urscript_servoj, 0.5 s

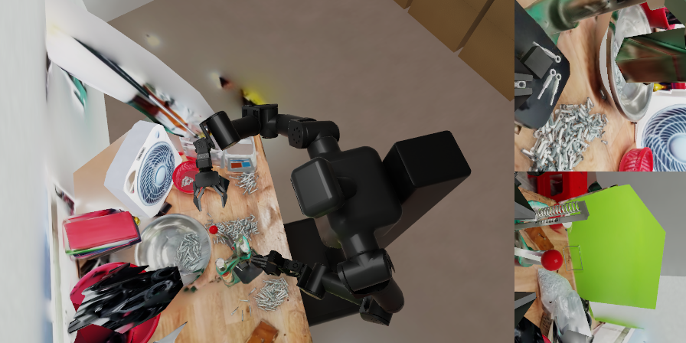R joints -19 -42 2 -129 -32 53 69, 392 -116 476, 9 92 -37, 100 -9 0, 70. L joints 25 20 -38 -100 2 4 9, 276 2 63, 74 -48 -46, -55 -84 0, 7. Camera 363 371 1753, -11 -41 -91, -97 26 0
servoj([-0.3374, -0.7327, 0.0363, -2.2567, -0.5671, 0.9326, 1.2090]) # right
rq_move(87) # right
servoj([0.4324, 0.3540, -0.6572, -1.7384, 0.0396, 0.0731, 0.1628]) # left
rq_move(238) # left

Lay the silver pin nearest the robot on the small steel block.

servoj([0.4124, 0.3607, -0.6553, -1.7608, 0.0510, 0.0962, 0.1577]) # left
rq_move(255) # left
